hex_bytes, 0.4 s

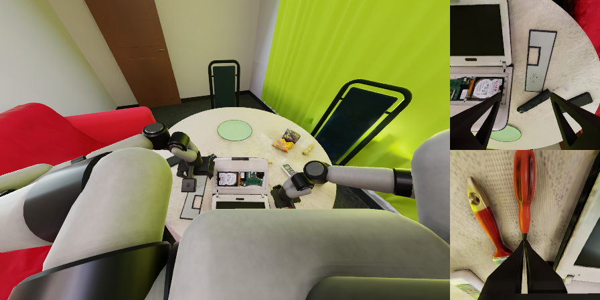R 243 590 227, 1 100 0, -99 1 -15, 3. L -111 446 283, 2 100 0, -100 2 3, 89. Base. Camera 602, -1 71 70, 100 1 0

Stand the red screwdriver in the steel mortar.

7F98226BA7EE80780DFFF800800800800800800025800800800
